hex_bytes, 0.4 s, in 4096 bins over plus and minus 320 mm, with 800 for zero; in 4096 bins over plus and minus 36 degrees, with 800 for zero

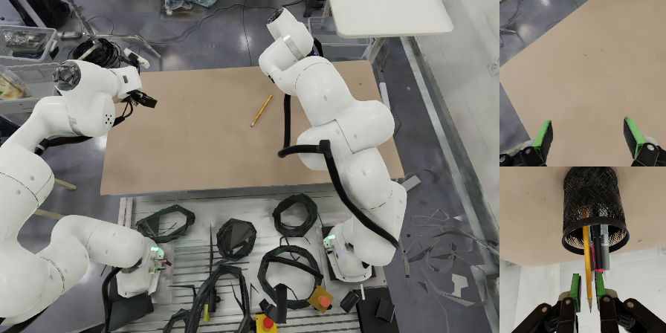R 292 907 764, 63 77 -12, 19 0 98, 15. L -360 796 609, 14 86 49, 87 13 -48, 80. Camera 1057, 0 92 40, 100 0 0

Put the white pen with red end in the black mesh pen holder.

7688056B07DA989616A14800800800800800800000
